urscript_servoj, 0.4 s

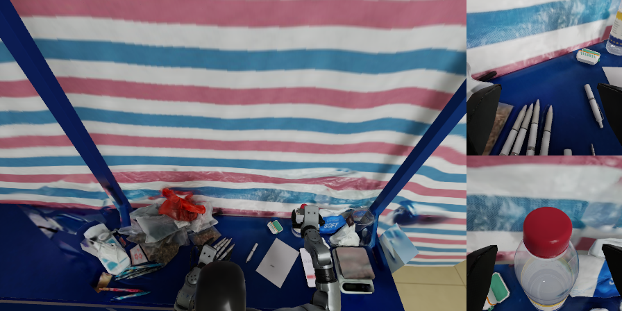R joints -36 -55 -12 -2 62 52 -13, 395 -306 195, 90 -11 -42, -13 -99 0, 81. L joints -11 15 -12 -41 -11 44 -11, 297 31 138, 81 -55 -21, -56 -83 -1, 82. Camera -93 -28 1095, 67 0 -74, -3 -100 -2
servoj([-0.6222, -0.9548, -0.2013, -0.0356, 1.0754, 0.9105, -0.2275]) # right
rq_move(2) # right
servoj([-0.1873, 0.2685, -0.2158, -0.7187, -0.1996, 0.7759, -0.1998]) # left
rq_move(0) # left

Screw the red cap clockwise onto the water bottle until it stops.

servoj([-0.3796, -0.9950, -0.5511, -0.3845, 1.4010, 1.0927, -0.4376]) # right
rq_move(1) # right
servoj([-0.1862, 0.2699, -0.2167, -0.7183, -0.2066, 0.7843, -0.2096]) # left
